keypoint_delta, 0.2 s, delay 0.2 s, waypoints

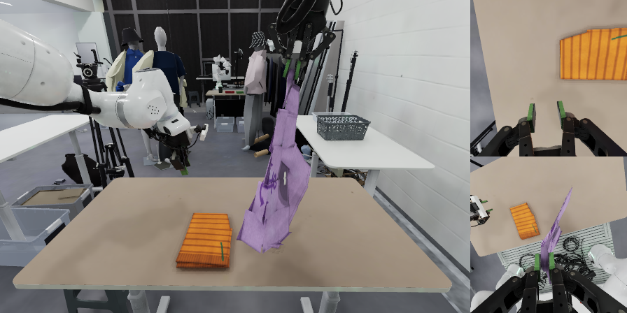R 123 32 530, -12 98 18, 95 17 -27, 12. L -180 365 733, 17 97 20, -1 20 -98, 36. Camera 563, 0 40 92, 100 1 0

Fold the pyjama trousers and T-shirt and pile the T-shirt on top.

R485484495510501498489497504 L498499516501500500501504491
